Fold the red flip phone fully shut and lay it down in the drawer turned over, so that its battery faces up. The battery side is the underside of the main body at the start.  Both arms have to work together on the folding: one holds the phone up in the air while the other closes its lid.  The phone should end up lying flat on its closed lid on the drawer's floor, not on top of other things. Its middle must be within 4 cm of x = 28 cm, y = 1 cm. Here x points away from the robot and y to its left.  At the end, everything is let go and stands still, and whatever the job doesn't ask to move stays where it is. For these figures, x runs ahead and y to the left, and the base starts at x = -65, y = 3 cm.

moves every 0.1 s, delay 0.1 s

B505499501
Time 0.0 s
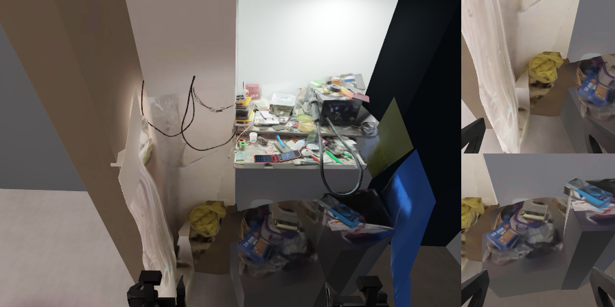C535 R578663325498539592600500502089e575648167 L458660328501536593600500499089e463649169 E500536

R501504498 L499496501 B509497500
R501504498 L499496501 B514496500
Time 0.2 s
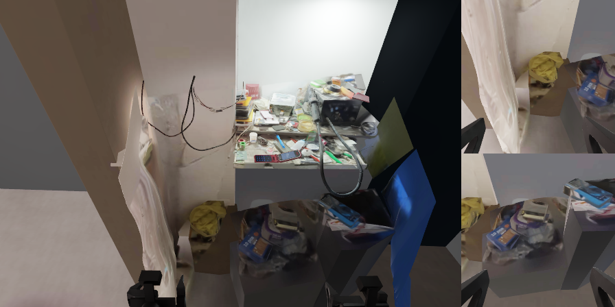C535 R578663325498539592600500502089e575648167 L458660328501536593600500499089e463649169 E500536

R500504498 L499498501 B517494500
R500503499 B518494500
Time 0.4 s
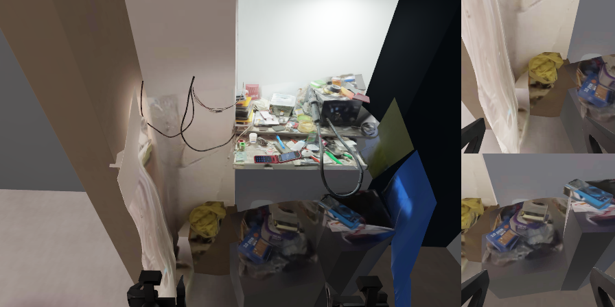C536 R575662324498539592600500502089e572648166 L455660327502536593600500498089e460649168 E500536

R500502499 B518494500
B518494500
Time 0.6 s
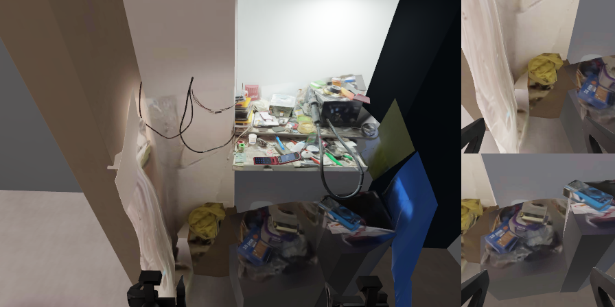C535 R571656327499539592600500501089e566642168 L451654331502536593600500498089e454643172 E500536

B518494500
B518494500
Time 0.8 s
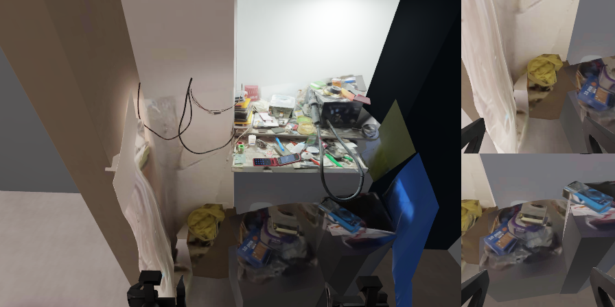C535 R571656327499539592600500501089e566642168 L451654331502536593600500498089e454643172 E500536

B519493500
B519493500
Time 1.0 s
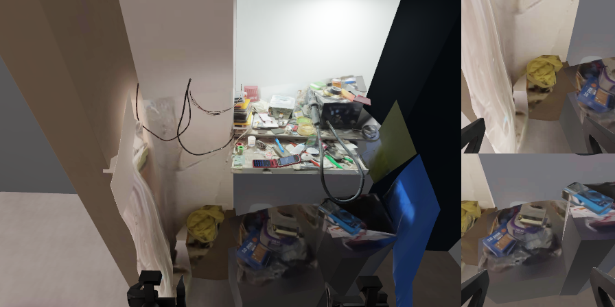C535 R570662328499539592600500501089e565648169 L450659332502536593600500498089e453648173 E500536

B519493500
B518494500
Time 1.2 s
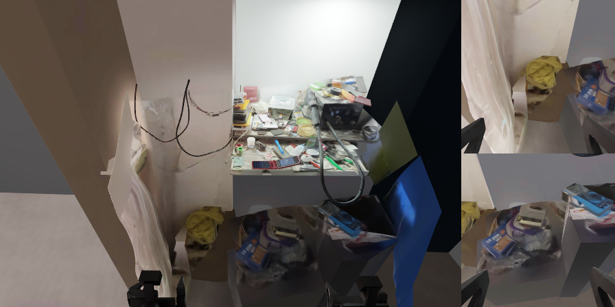C535 R575662325498539592600500502089e572648167 L455660328501536593600500499089e460649169 E500536

B518494500
B518494500
